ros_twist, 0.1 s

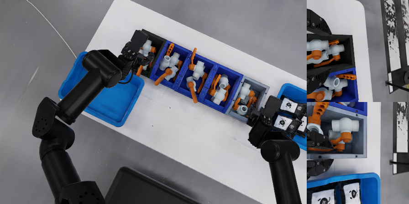R 617 -169 67, 57 1 -82, 2 -100 0, 25. L 612 374 138, 62 1 -79, -7 -100 -7, 77. Camera 210 125 1410, 17 8 -98, 45 -89 0

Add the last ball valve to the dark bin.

right_twist: {linear: {x: -0.010, y: 0.000, z: 0.070}, angular: {x: 0.00, y: 0.00, z: 0.00}}
right_gripper: {position: 0.026}
left_twist: {linear: {x: -0.098, y: 0.012, z: 0.124}, angular: {x: 0.00, y: 0.00, z: 0.00}}
left_gripper: {position: 0.108}
